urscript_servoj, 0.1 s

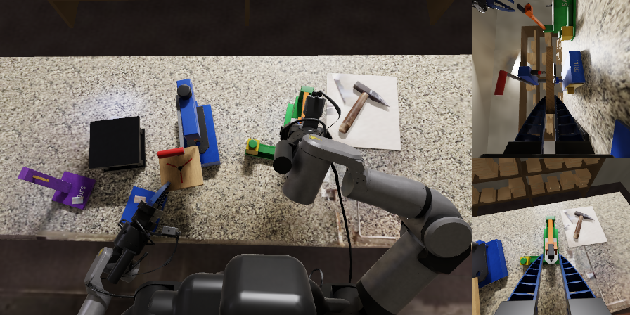R joints -120 -65 71 -106 -84 94 -9, 470 -142 290, 63 -12 -76, -19 -98 0, 31. L joints 43 56 9 -129 11 -23 146, 336 268 110, 87 -49 -1, -1 -1 -100, 14. Camera 147 1 1083, 28 5 -96, 2 -100 -4
servoj([-2.1006, -1.1407, 1.2387, -1.8520, -1.4668, 1.6394, -0.1612]) # right
rq_move(177) # right
servoj([0.7466, 0.9774, 0.1575, -2.2520, 0.1924, -0.4052, 2.5412]) # left
rq_move(220) # left

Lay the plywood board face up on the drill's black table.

rq_move(175) # right
servoj([0.6967, 0.9478, 0.1514, -2.2456, 0.1176, -0.3715, 2.4815]) # left
rq_move(254) # left
